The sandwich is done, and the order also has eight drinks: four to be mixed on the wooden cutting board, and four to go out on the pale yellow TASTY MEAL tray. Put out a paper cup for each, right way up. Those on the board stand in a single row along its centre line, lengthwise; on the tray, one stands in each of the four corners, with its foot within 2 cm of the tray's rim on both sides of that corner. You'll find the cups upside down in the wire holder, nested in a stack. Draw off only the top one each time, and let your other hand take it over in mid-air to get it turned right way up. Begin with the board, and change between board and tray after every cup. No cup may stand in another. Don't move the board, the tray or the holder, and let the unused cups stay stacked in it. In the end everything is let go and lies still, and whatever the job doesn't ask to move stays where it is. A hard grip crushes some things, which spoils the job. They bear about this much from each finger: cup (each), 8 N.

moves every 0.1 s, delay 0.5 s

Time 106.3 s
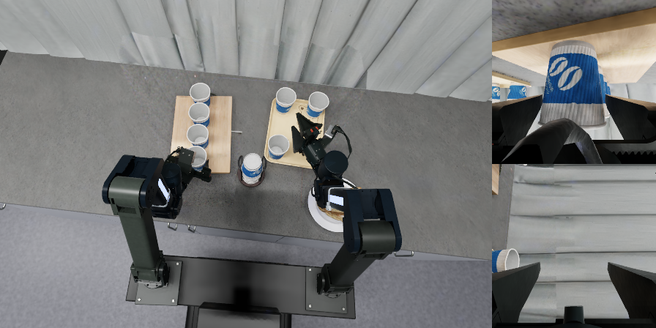C571 R538687349457500590500400500082 L458732336530550581406501534082

L504468468500510500500
L518468469499517501500
L541473476498529501500
L557478481497536501500
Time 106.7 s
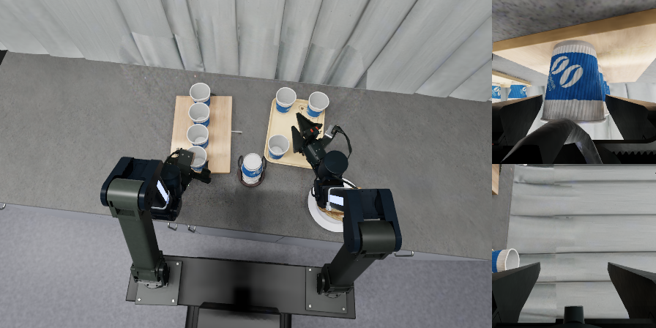C571 R538687349457500590500400500082 L457730333529550581406501533082

L567480486497540501500
L568480489498540501500
L560487494498533501500
L551494498499527500500
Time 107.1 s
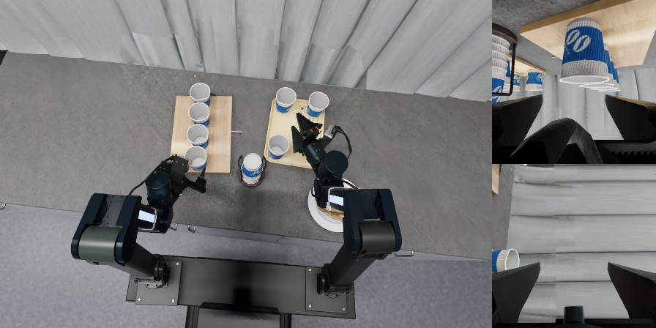C571 R538687349457500590500400500082 L460716323540548578411500546082

L534500501499517500500
L522501503500510500500
L511500502500505500500
L505498500
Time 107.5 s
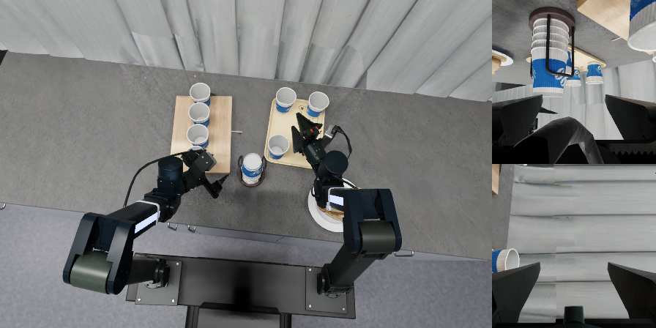C571 R538687349457500590500400500082 L484708320571550550442501581082

L502497500
L502498500
L502497500
L502497499
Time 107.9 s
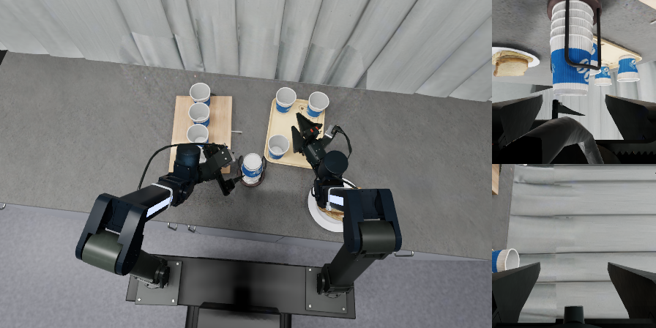C571 R538687349457500590500400500082 L496708320579551534459502591082

L501498500
hold
hold
hold
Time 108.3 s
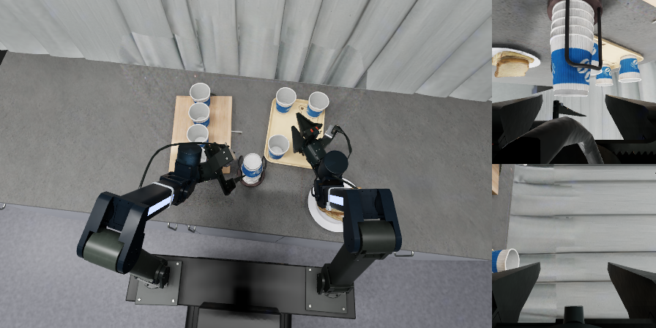C571 R538687349457500590500400500082 L496708320579551534460502591082

hold
L507504503500500500495
L513509505500500500495
L522514509500499500495
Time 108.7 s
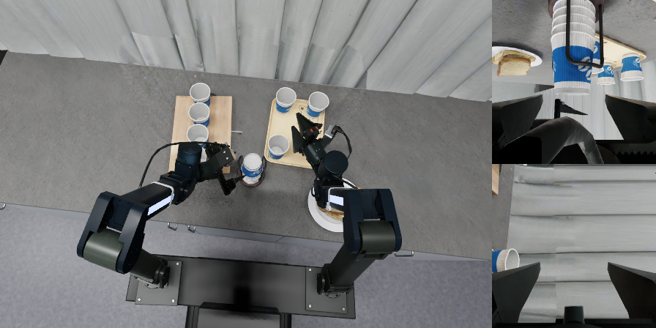C571 R538687349457500590500400500082 L497708320580551533461502592082

L525516513501498500495
L522513513501498500495
L516509511501498500495
L508504507501498500495
L503502503500499500495
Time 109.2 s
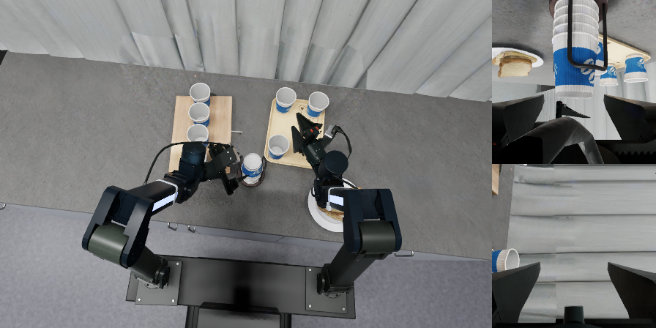C571 R538687349457500590500400500082 L500710321580551532462502593078

L500501502500499500495
L500501501500499501495
L500502501500499501495
L499502501500499501495
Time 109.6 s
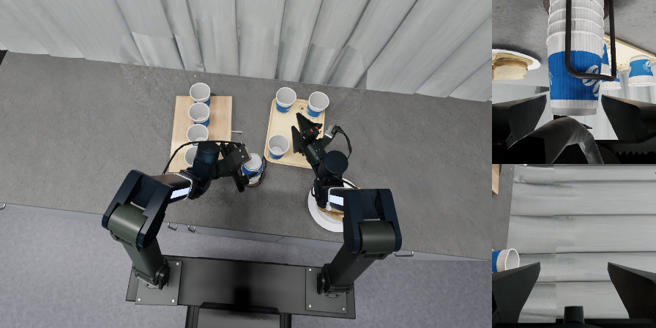C571 R538687349457500590500400500082 L508715324580550532462502592070

L500501500500499500495
L500501500500499500495
hold
hold
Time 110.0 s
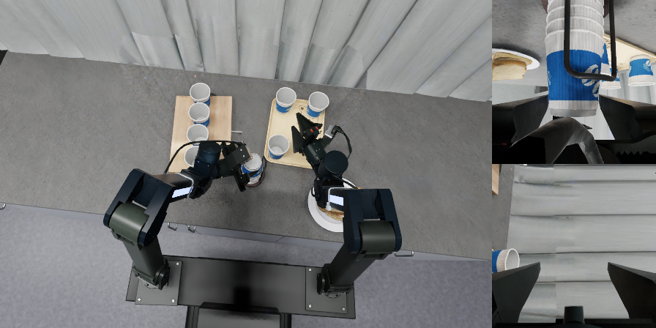C571 R538687349457500590500400500082 L508715324580550532462502592064

hold
L499492499
L499483499
L500463499
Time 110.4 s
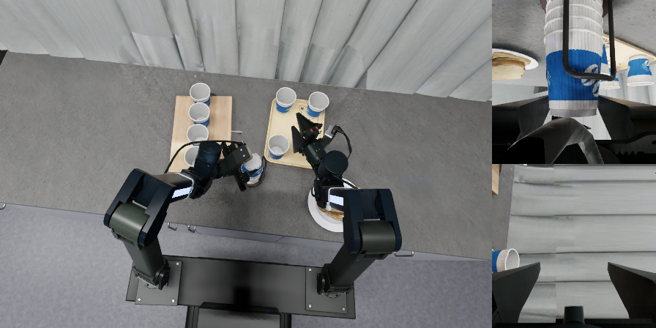C571 R538687349457500590500400500082 L509715325580550533461501592059

L501449500
L501446501499500498500
L499453501497499498500
L496469507491495490500
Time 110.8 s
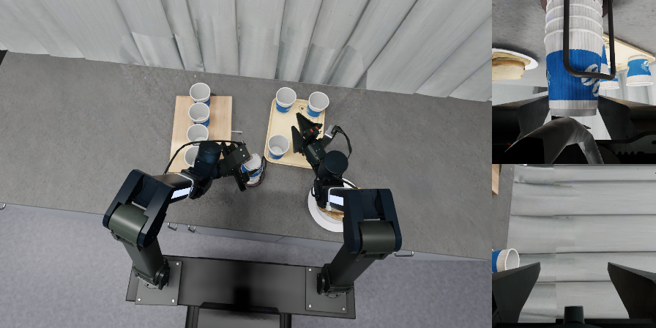C571 R538687349457500590500400500082 L508713324579551534460501592059

L495479514487491483500
L493488524482485474500
L493491530479482467500
L491493533477480464500
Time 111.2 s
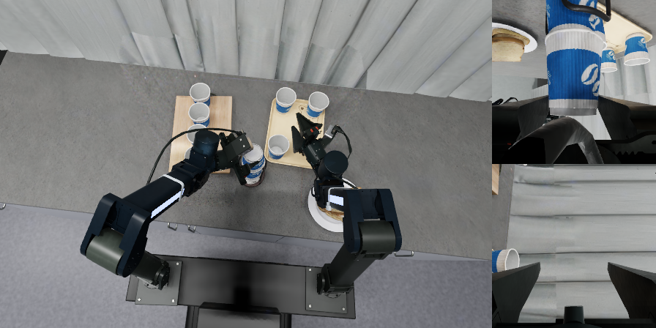C571 R538687349457500590500400500082 L509696325580549534460501592059

L491491533477480463500
L491489534478480462500
L490489535478479463500
L488488535478478463500
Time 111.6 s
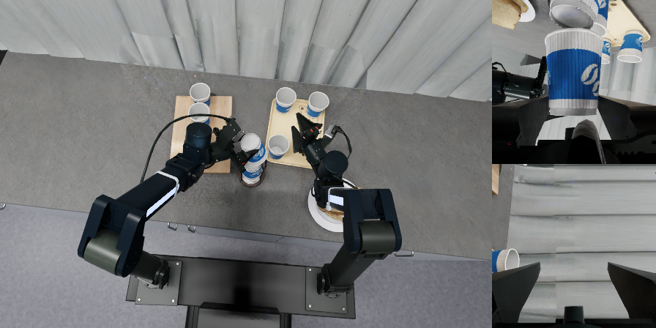C571 R538687349457500590500400500082 L507690332584538539449528582059

L487487536478478463500
L489487535479479464500
L492489534479480466500
R492500501 L500492527484484473500
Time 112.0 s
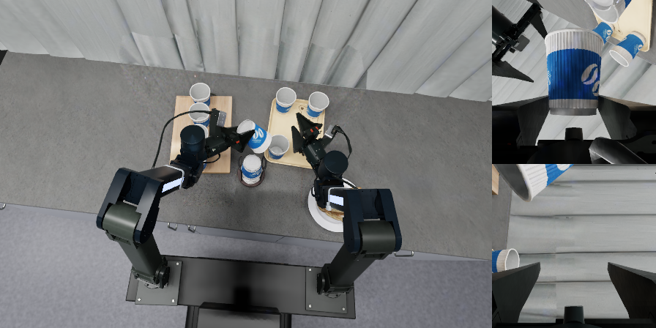C571 R538687349457500590500400500082 L505691344583516553453572551059

R484500502 L507495521488488480500
R469499505 L511497512494494489500
R459500507 L511498507498497495500
R458501513 L506499504
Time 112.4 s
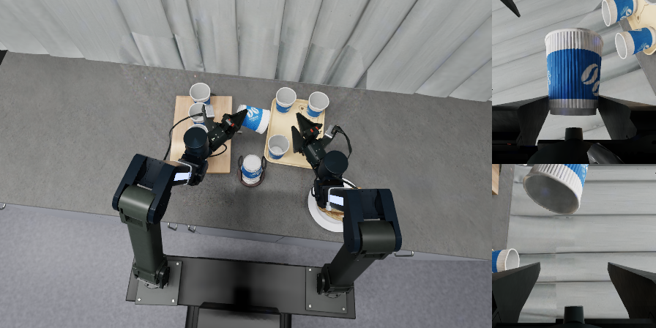C571 R538687349457500590500400500082 L502689356568503573480597515059

R464501518 L502499502
R475501525 L499499502
R481502529 L499499502
R489504524 L499498502
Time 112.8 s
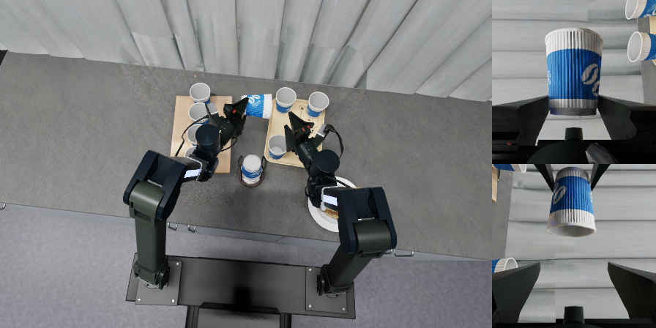C571 R530687350456500590500400500082 L505687363558500581501600499059

R492503517 L499498501
R496502509
R498502504
R499502502
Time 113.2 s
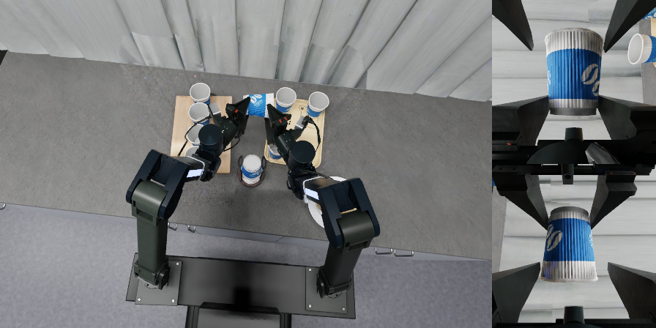C571 R515686358456499590500400499083 L506688363558500582502600499059

R499502502
R499502502
R499502502
R500502501
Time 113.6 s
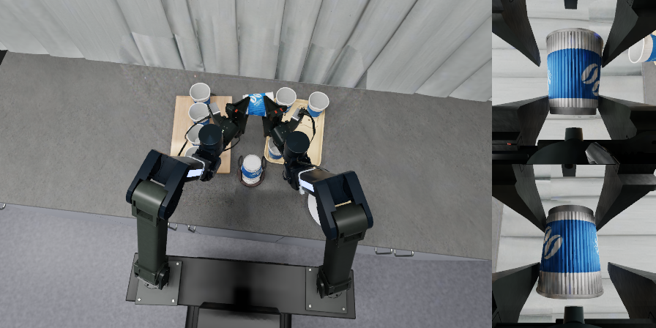C571 R514687362457500590500400500083 L506687363557500582502600499058

hold
hold
hold
hold
R500500500500500500495
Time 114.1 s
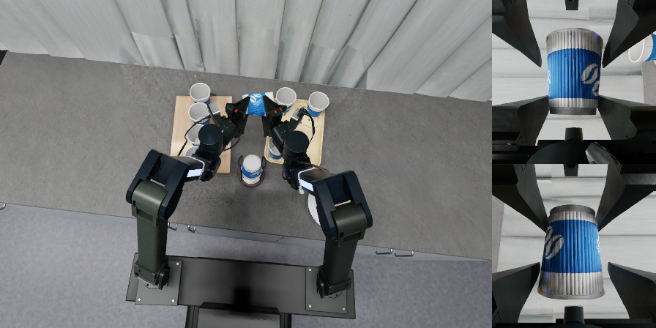C571 R514687363457500590499400500083 L506687363557500582502600499058

R500500500500500500495
R500500500500500500495
R500500500500500500495
R500500500500500500495
R500500500500500500495
R500499500500500500495
hold
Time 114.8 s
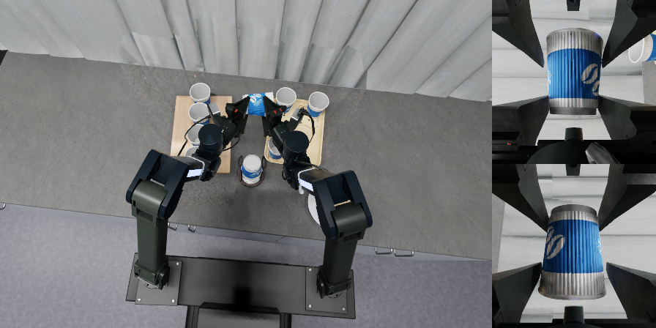C571 R514687363457501590499400500078 L506687363557500582502600499058

hold
hold
L500501500499500500525
L500501501499500500525
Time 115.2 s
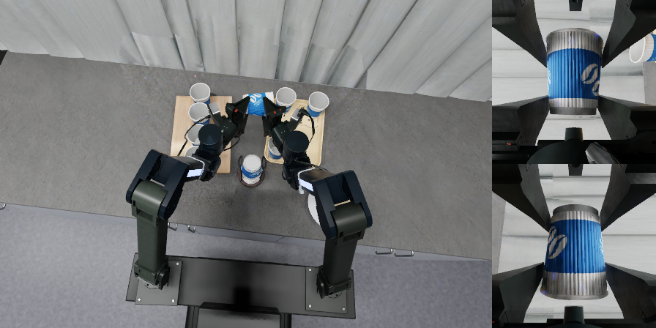C571 R514688363457501590499400501072 L506687363557499582502600500058

L500500501500500500514
hold
hold
hold
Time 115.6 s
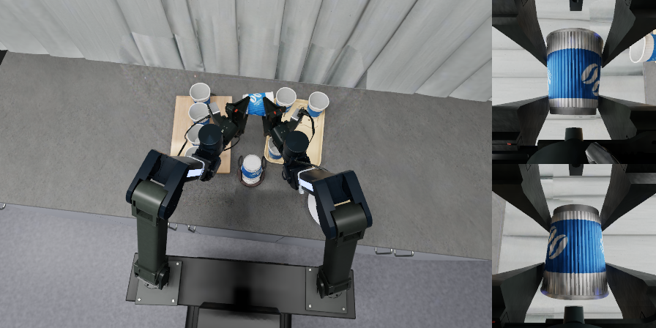C571 R514688363457501590499400501071 L506687363557499582502600500063

hold
L500500499
R500500500 L500500498
R512502499500499493500 L494501491
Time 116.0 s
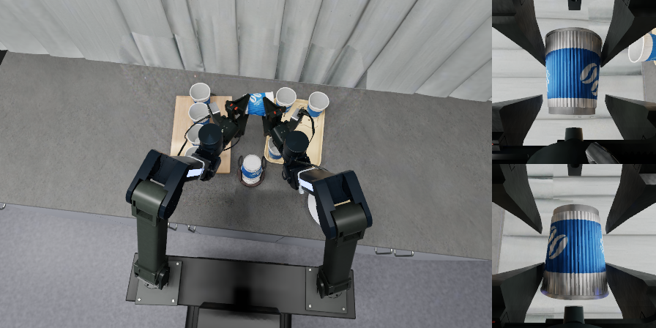C571 R514687363457501590499400501071 L506687364557500582502600499082

R523504498501499486500 L488501485
R539515493501498471500 L475500480
R548527489501497459500 L464499478
R549537483502495451500 L456499482
R546543480502494447500 L454499486
R544546478502494446500 L465499490
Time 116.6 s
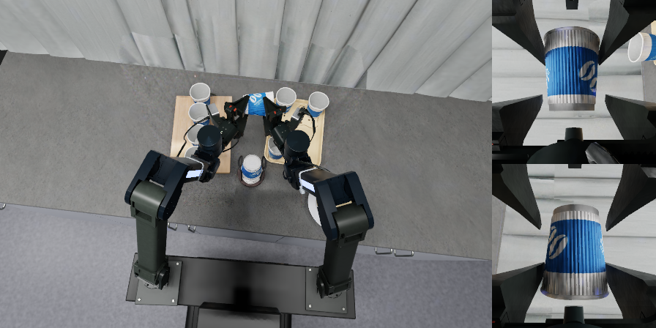C571 R516687363456502590494400500071 L504687362557500582501600499082

R545544478502494445500 L477499492
R546543479502495447500 L491499495
R546542480503495448500 L497500497
R537543482502496459500 L501500498
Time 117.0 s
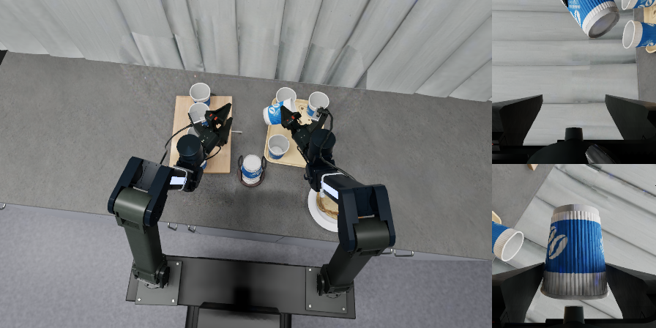C571 R534695358460523589447415498071 L489687356556500583501600499082

R530544485502497469500 L501500498
R519539489502498484500 L500500498
R512533493502500493500
R505521496
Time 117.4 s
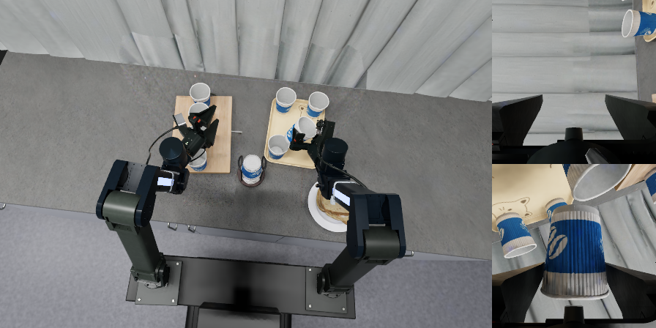C571 R551711349476544586406466492071 L481687354557499582502600500082

R502513496
R502505498
R502503498
R502503498
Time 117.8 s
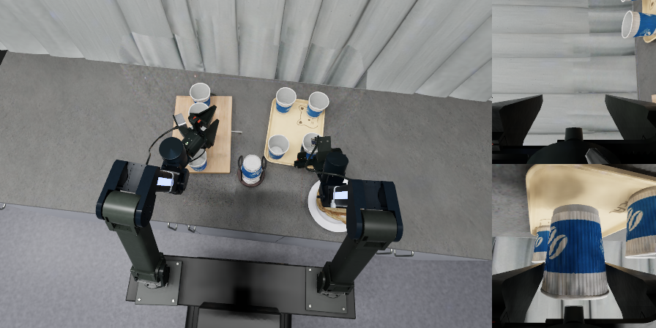C571 R561727344489551586401500488071 L481687354557499582502600500082

R501503497
R501503497
R501502498
hold
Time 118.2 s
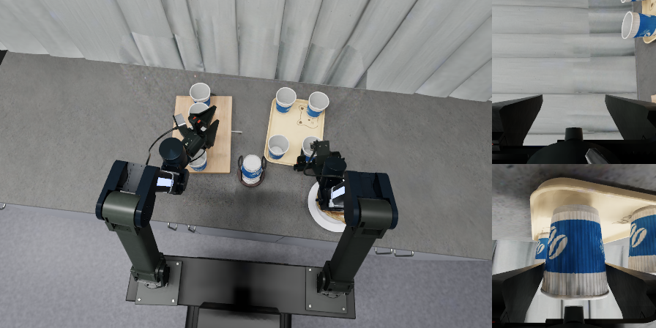C571 R562731343490549586401501488071 L481687353557499582502600500082

hold
hold
hold
hold
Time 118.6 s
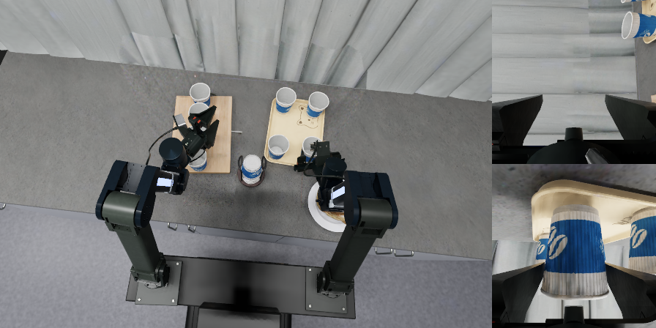C571 R562731343490549586401501488071 L481687353557499582502600500082

R501504499
R503507498
R503508498
R501506500
R499505501
R499504501
hold
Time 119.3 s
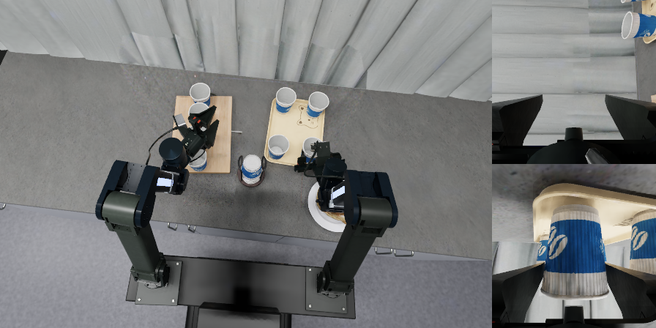C571 R563732342490550586401501489071 L481687353557499582502600499082

hold
hold
hold
hold
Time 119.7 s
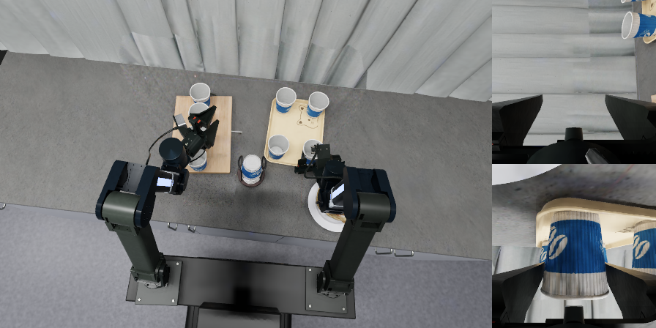C571 R563735342491550586401501489071 L481687353557499582502600499082

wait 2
R500501499499499500512
R500501499499499500512
R500499500500500500508
R500497501
R500497501
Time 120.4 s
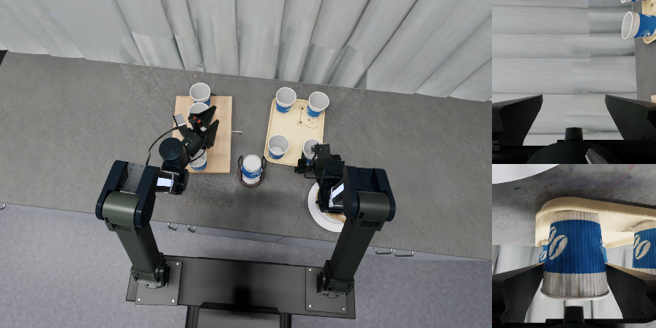C571 R563735342490549587401501489071 L481687353557499582502600499082

R500497502
R500498501
R500498501
R501492493
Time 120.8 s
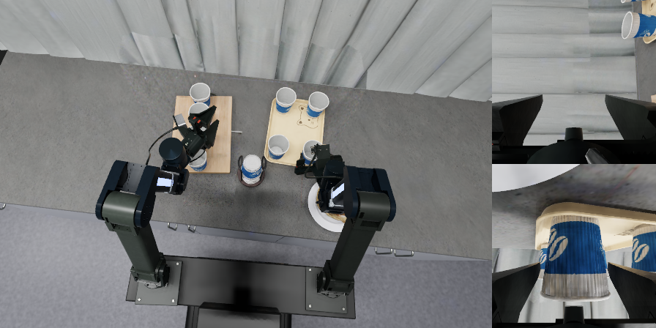C571 R563736341490551586401500488082 L481687353557499582502600499082

R503486485
R506473471
R509464461
R511453467500500500500
R513449476
R511460486497499501500
R507476491495499501500
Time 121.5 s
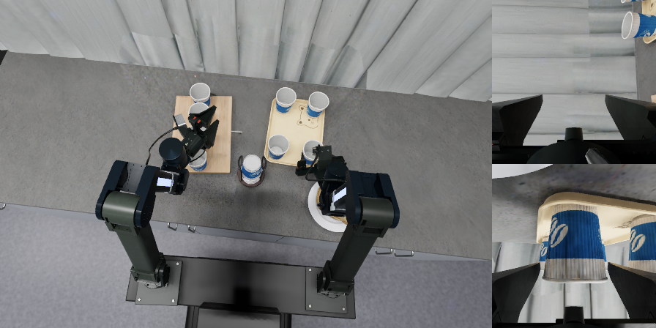C571 R564729336491549587401501489083 L481687353557499582502600499082

R502492495495499501500
R500499497
R499502499
hold
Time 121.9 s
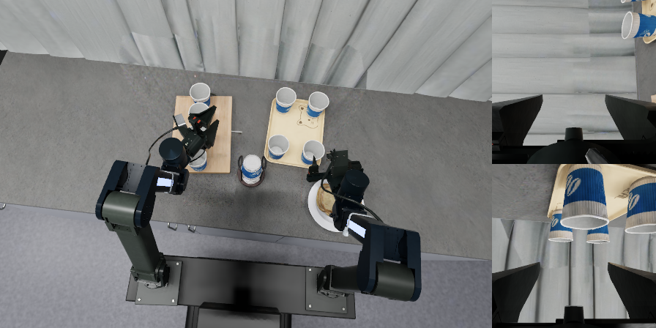C571 R569708328492546589401502490083 L481687353557499582502600499082

hold
hold
hold
hold
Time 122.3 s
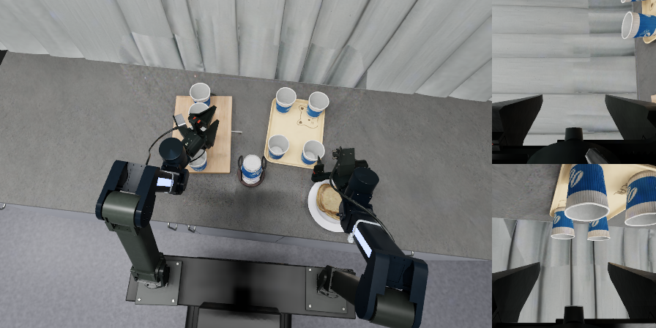C571 R570706327491549587401501490083 L481687353557499582502600499082

hold
hold
hold
hold
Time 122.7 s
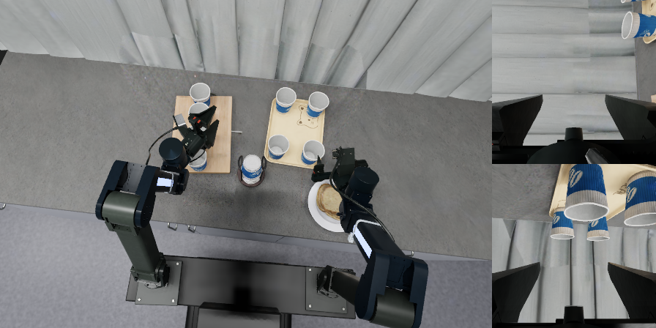C571 R570706327491549586401500489083 L481687353557499582502600499082

hold
hold
hold
hold
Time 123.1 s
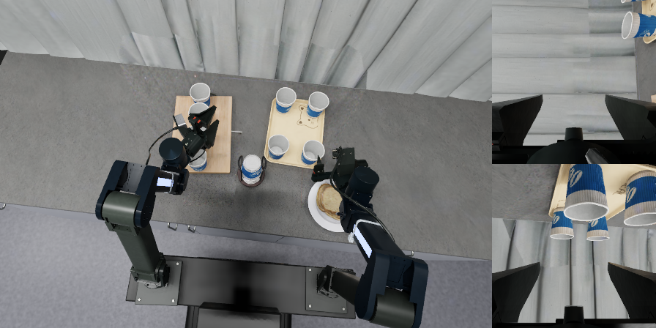C571 R570706327491549586401500489083 L481687353557499582502600499082

hold
hold
hold
hold
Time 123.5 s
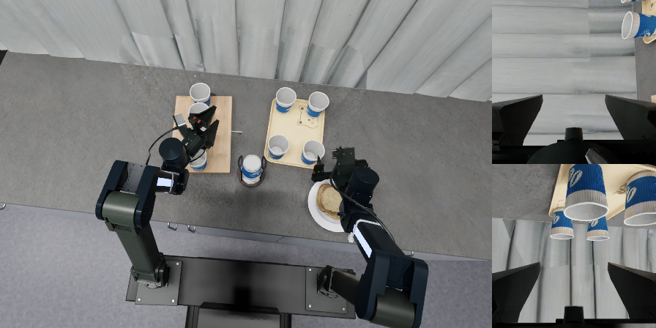C571 R570706327491549586401500489083 L481687353557499582502600499082

done
